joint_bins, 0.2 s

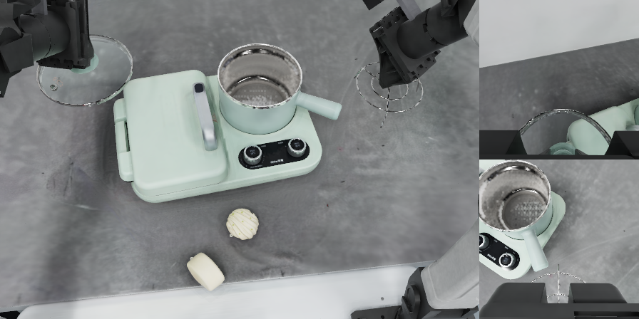R joints -5 93 93 -66 -21 -38, 349 -300 202, 41 33 -85, 61 -79 -1, 1. L joints -14 90 82 -27 0 0, 431 191 240, 80 -21 -57, -25 -97 0, 27. Camera -116 7 760, 52 -7 -85, -12 -99 1

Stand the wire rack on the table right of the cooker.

116 124 108 139 125 118 0 128 128 128 128 128 128 0
